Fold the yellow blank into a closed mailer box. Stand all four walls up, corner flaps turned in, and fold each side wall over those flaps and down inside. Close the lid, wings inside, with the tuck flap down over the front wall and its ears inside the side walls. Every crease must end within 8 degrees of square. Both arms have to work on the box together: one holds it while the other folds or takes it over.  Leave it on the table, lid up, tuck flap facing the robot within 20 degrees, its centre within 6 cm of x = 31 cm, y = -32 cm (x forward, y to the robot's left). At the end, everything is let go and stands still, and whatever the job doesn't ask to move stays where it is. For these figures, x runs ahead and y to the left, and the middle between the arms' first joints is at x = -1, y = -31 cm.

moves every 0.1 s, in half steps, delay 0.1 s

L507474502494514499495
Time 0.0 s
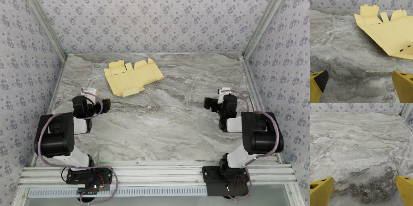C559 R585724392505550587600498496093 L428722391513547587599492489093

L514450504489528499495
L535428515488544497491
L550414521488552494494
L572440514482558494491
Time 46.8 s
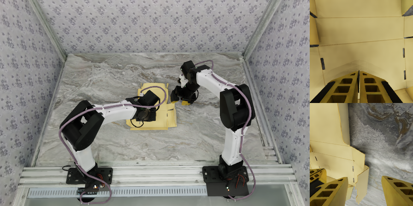C559 R530722383463593496593537502049 L496731368521591535598482490000

R483494511505500506500 L494502515513494500500
R491496507 L494504512510494500500
R498498504 L492506509508496501500
L495506507506498501500
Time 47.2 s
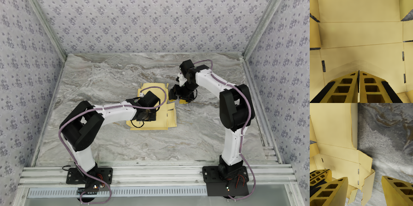C559 R528721384460592498592540503049 L495731369520590539598482491000

L497502505
R503502500 L501500504
R503502498
R503502498
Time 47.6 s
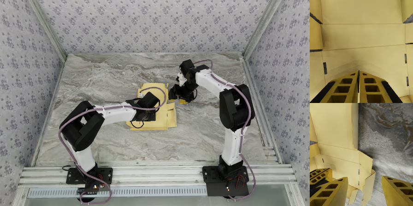C559 R528721384460592498592540503049 L495731370520589541598482491000

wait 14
L496512501
L494524505498504501500
R493520501 L494528505
R484538502499502498500 L499528506
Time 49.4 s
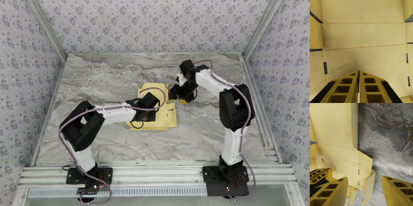C559 R528721384460592498592540503049 L495732369520589541598483491000

R475556504500504497500 L502524509
R470570504 L501522507
R477556503 L501522507
R486536508 L499522506
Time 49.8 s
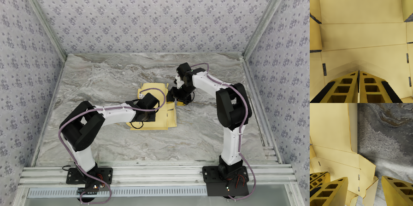C559 R525727384461592497592539502049 L495732370521589541598482490000

R493516511 L498522504
R496514508 L498524504
R491514505502504483482 L500522503
R484514502501504469482 L502516499
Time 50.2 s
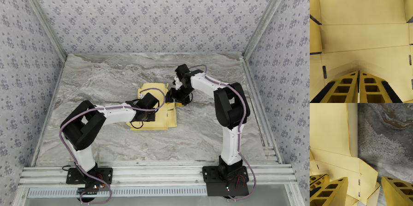C559 R524729384461592499592539501046 L494734371520589541598483490000

R480512503499504457477 L503506498
R481504505500506452487 L500506497
R496506501497508448483 L499506496
R508514494495510445489 L499506496
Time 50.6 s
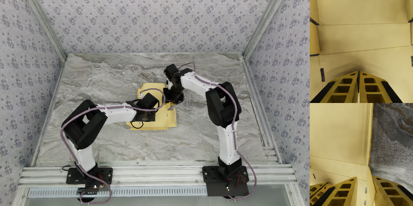C559 R517730386475597501597525503018 L495734371520589541598482489000

R514516489493510449491 L499506496
R517514486494510454500 L499506496
R516510485494506467492 L499506496
R510510484494504479495 L499504496
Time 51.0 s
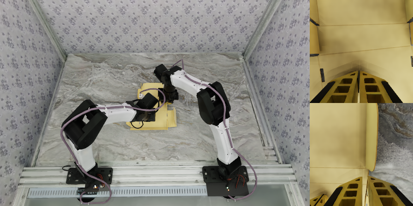C559 R517731387496600502600504499003 L495734371521589541598482489000

R503508485493502488500 L499504496
R502508483493502491500 L499504496
R502508483493502491500 L499504496
R502508483492502493524 L499504496
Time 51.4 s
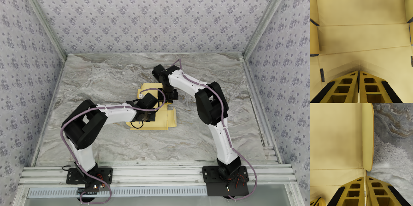C559 R518731387501600503600499498000 L495734371521589541598482489000

R502508483492502493524 L499504496
R503506485493500495517 L499504496
R503498495 L499504496
R502490503 L499504496
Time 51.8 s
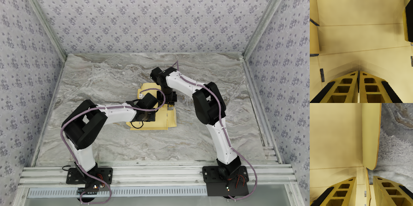C559 R518734384505600498600495498023 L495734371521589541598482489000

R501490507 L499504496
R501482507 L499504496
R501474507 L499504496
R499450506 L499504496
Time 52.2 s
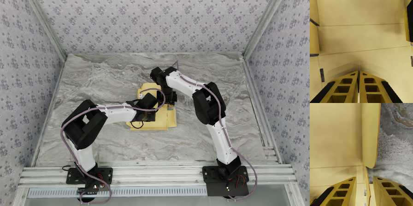C559 R518732385504600498600496498023 L495734371521589541598482489000

R501428504 L499504496
R504422528511500501505 L499504496
R510430548520500502505 L499504496
R516448549520498499500 L499504496
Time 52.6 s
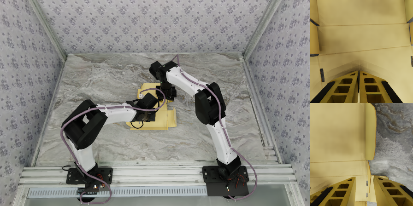C559 R515723388502600503600498498027 L495734371521589541598482489000

R521464568524498499506 L499504496
R524474585529498498506 L499504496
R525484590529498498500 L499504496
R521502601532498498505 L499504496
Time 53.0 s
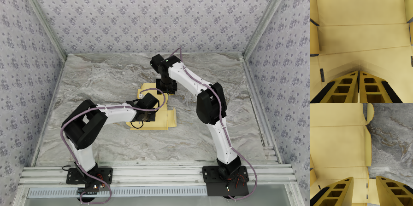C559 R516717395501599511600500497032 L495734371521589541598482489000

R515514603532496498505 L499504496
R508514603533496500500 L499504496
R504508589528496500500 L499504496
R502506580527496502500 L499504496
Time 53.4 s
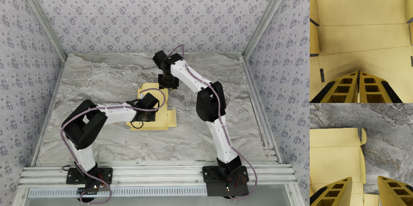C559 R519719404502598519600499497036 L495734371521589541598482489000

R503508574526496500500 L499504496
R503512572524498501500 L499504496
R505514567521498501500 L499504496
R505510565521498501500 L499504496
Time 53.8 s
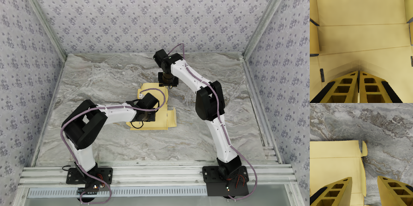C559 R519721410501597524600499498036 L495734371521589541598482489000

R503506562521498501500 L499504496
R503504559521498501500 L499504496
R503504559520498502500 L499504496
R505506557518500501500 L499504496
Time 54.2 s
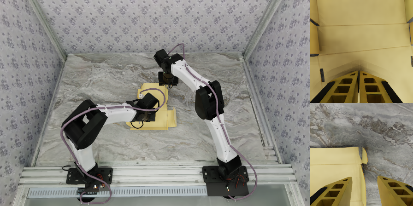C559 R519722413501596527600499499036 L495734371521589541598482489000

R505504555518500501500 L498504497
R504502547516500500500 L499504496
R504500540516498500500 L499504496
R504498540516498500500 L499504496
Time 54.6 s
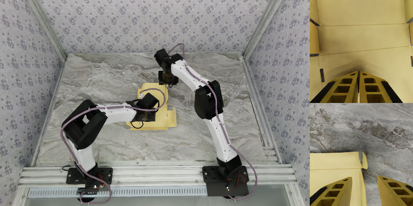C559 R519723415501596528600500498036 L495734371521589541598482489000

R504500537516500500500 L498504497
R506500536514500499500 L499504496
R505502532513500500500 L499504496
R503504523508500501500 L499504496
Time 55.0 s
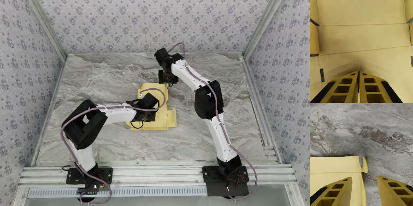C559 R519722418501595532600500498037 L495734371521589541598482489000

R500506513 L499504496
R500508503 L499504496
R499510496 L499504496
R501510494 L499504496
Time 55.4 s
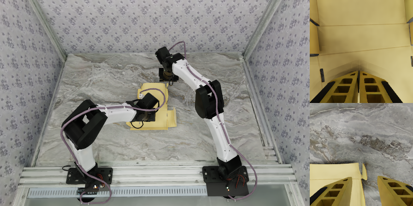C559 R520722421500593536600501498037 L495734371521589541598482489000

R501508494 L499504496
R501504494 L499504496
R501500494 L499504496
R499500496 L499504496
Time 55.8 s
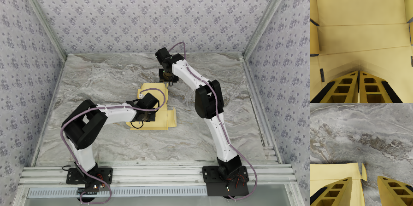C559 R520723420500594535600500498037 L495734371521589541598482489000

R499498496 L498504497
R499496498 L499504496
R499496498 L499504496
R499494498 L499504496
R499496498 L499504496
R499496498 L498504497
R499496498 L499504496
R499496498 L499504496
R499496498 L498504497
R499512498 L499504496
R499530498 L499504496
R499544498 L499504496
R497548502 L498504497
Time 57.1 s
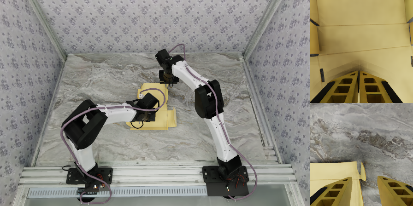C559 R521727419502594533600499498037 L495734371521589541598482489000

R493544511505500503500 L499504496
R492544512508500504500 L499504496
R491530515508500504500 L498504497
R492522512505500503500 L499504496
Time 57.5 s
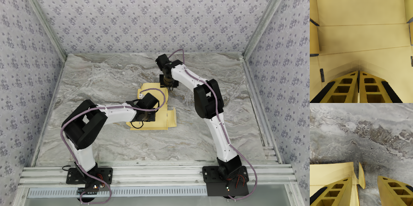C559 R521734418502595532600498498037 L495734371521589541598482489000

R491508515505500503500 L499504496
R492506512 L499504496
R492506509504500499492 L499504496
R489504509503498498492 L499504496
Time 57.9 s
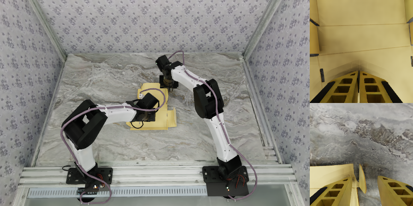C559 R521735419502594533600499498035 L495734371521589541598482489000

R491504507503498495483 L498504497
R492498509504500492487 L499504496
R492496506503500490483 L499504496
R491494502503500488490 L498504497
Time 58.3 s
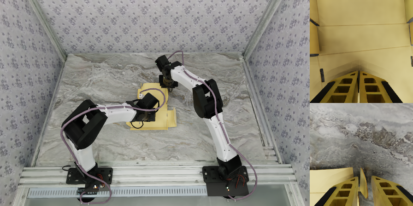C559 R520735421502594535600498498012 L495734371521589541598482489000

R494496492498498488488 L499504496
R498496488497500490494 L498504497
R501496489497500492500 L498504497
R503496488497500492500 L498504497
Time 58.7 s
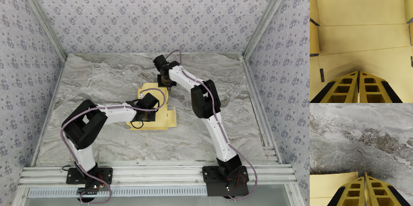C559 R519735422504593536600496499000 L495734371521589541598482489000

R503496488497500492500 L499504496
R503496488497500492528 L498504497
R501498489498500494528 L498504497
R503500490496500495519 L498504497
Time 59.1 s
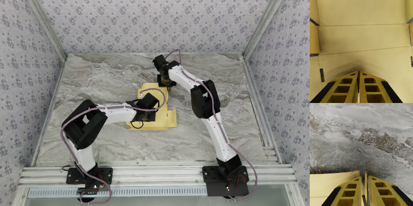C559 R519735421506593536600494499026 L495734371521589541598482489000

L498504497
L498504497
L498504497
R498492501 L498504497
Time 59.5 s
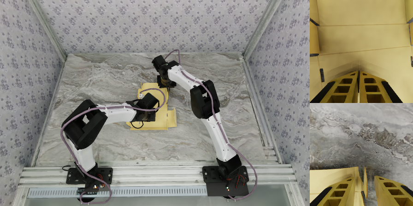C559 R519735420507594534600492499027 L495734371521589541598482489000

R499486498 L498504497
R496452485 L498504497
R493418472 L496504495
R493408465493502508500 L496504495
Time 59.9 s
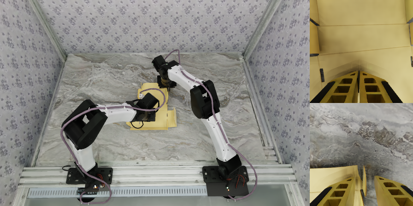C559 R520734418509594533600491499027 L495734371521589541598482489000

R493398465487502513500 L498504497
R496410470485502517505 L498504497
R499434470485502517505 L498504497
R504466463483502514500 L498504497
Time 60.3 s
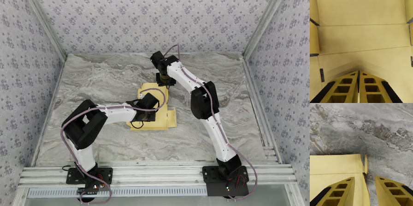C559 R518726415507596528600493500030 L495734371521589541598482489000

R504474463483502514500 L498504497
R504474469486502514500 L496504495
R503472475488504514500 L496504495
R506470482493504513500 L496504495
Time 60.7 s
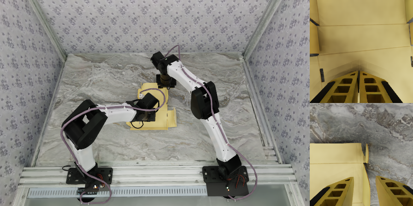C559 R518727411505598520600495500031 L495734371521589541598482489000

R506470488496504511500 L498504497
R508468491497504510500 L498504497
R509468493497504510500 L498504497
R508468494497504510500 L498504497
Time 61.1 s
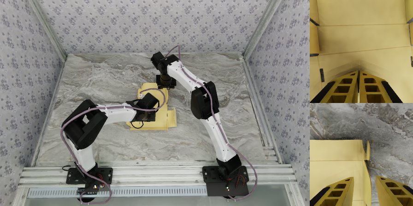C559 R517727410504598518600496500031 L495734371521589541598482489000

R508468494499502511500 L498504497
R506468495502502509500 L496504495
R503470498502502506500 L498504497
R497480502 L498504497
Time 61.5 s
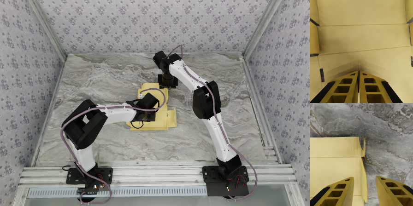C559 R519724409502599517600498499031 L495734371521589541598482489000

R494498502 L496504495
R497504502 L496504495
R497504502 L498504497
R497504502 L498504497
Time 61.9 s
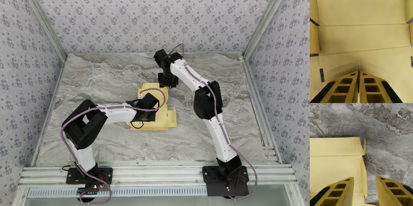C559 R519722409500598518600500498031 L495734371521589541598482489000

R497504502 L498504497
R497502502 L498504497
R498504501 L498504497
R500506500 L498504497
R502508499 L496504495
R502508499 L496504495
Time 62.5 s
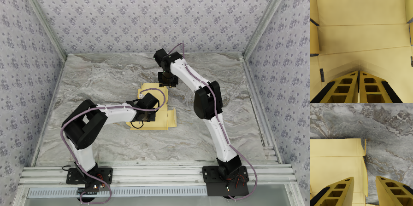C559 R518722409500598518600501498031 L495734371521589541598482489000

R502508499 L496504495
R502508499 L498504497
R502508499 L498504497
R502508499 L498504497
R502508499 L498504497
R502508499 L498504497
R502520499 L498504497
R503534498 L496504495
R502546496497500500500 L498504497
R503552498 L496504495
R497544505502500503500 L496504495
R493544511504500505500 L496504495
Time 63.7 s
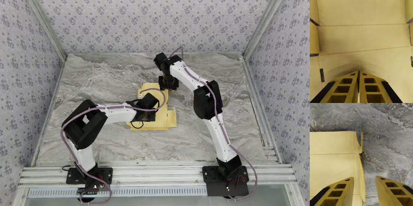C559 R520728406503599514600498498031 L495734371521589541598482489000

R492528512504500505500 L498504497
R490518513505500506500 L496504495
R493516511 L498504497
R493516508 L496504495
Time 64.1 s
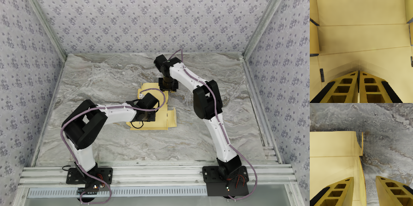C559 R520730407502599515600498498031 L495734371521589541598482489000

R494516505502500503492 L498504497
R492512506501500502492 L498504497
R492510506501500502485 L496504495
R492508503500500500490 L498504497
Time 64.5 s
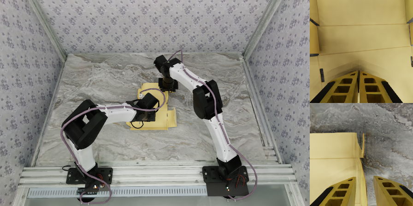C559 R520732407502599515600498498019 L495734371521589541598482489000

R491504505500500500488 L496504495
R489498506503502500493 L498504497
R491496507503502500489 L496504495
R498498507503502498493 L496504495
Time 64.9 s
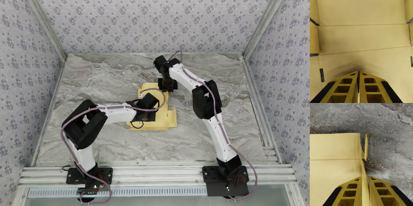C559 R519732407501599515600499498004 L495734371521588541598482489000

R501500507 L493506495
R501500507 L493504495
R501500504 L493504495
R502500503 L491474492498496501514
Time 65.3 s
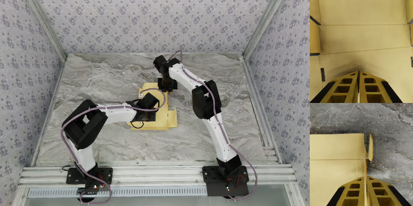C559 R519732407501599514600499497001 L495734371522588542598481489000

R502500503 L488444489500494500507
R502500503 L488418489500492500500
R502500503 L479394481506482498509
L483368485517474489514
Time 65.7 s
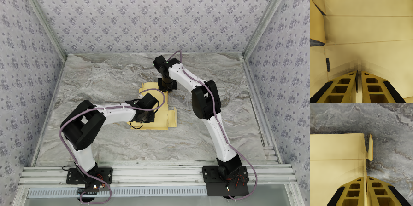C559 R519732408502599515600498497001 L493734368518591536598484491007

L487354493526466484508
L478366482530462484516
L464388467530460486516
L452406462528458488508
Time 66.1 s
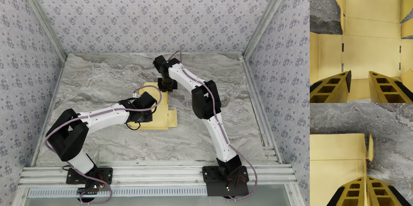C559 R519732408503599515600498497001 L490720362518589542598480501029

L441436452527456489515
L441460455528456488515
L442476456528458488508
L458470480526464487500
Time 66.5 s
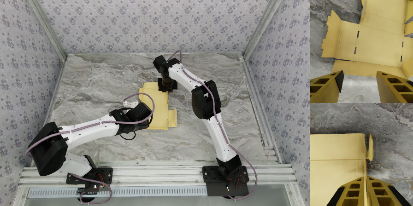C559 R519732408503599515600498497001 L482717352513586549596478514047

L475472497527466486515
L485476507529470485515
L489486506527474486508
L497478512529476482500
